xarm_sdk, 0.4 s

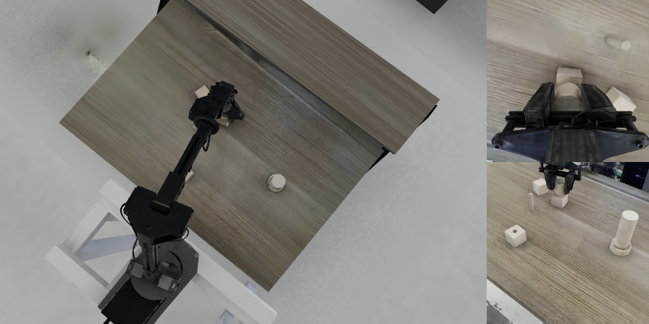R 364 115 51, -1 0 -100, -30 95 1, 28. Camera 226 -54 1007, 8 7 -99, 64 -77 0
arm.set_servo_cartesian([364.2, 115.4, 51.5, 179.6, -0.5, -162.7])
arm.set_gripper_position(502)

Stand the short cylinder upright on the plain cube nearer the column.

arm.set_servo_cartesian([364.6, 115.4, 47.2, 179.7, -0.2, -162.6])
arm.set_gripper_position(848)
